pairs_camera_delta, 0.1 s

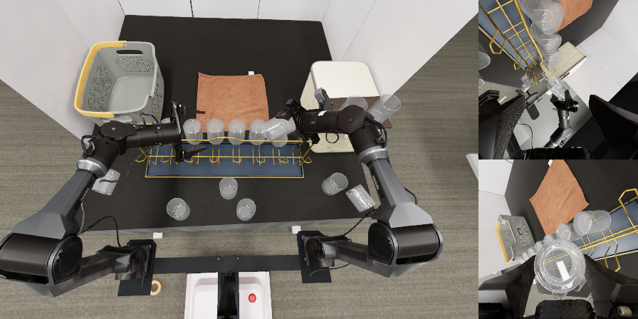R 148 -114 672, -53 -12 84, 62 62 48, 67. L -113 -85 624, 80 -16 57, 1 -96 -29, 97. Camera 850, 4 -40 -92

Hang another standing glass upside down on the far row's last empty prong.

R: position x=+29 y=-14 z=+16 rotation rx=+2.3 ry=+10.4 rz=-6.1 grip=-11 | L: position x=+0 y=-2 z=-3 rotation rx=+0.9 ry=-0.4 rz=-0.2 grip=+1
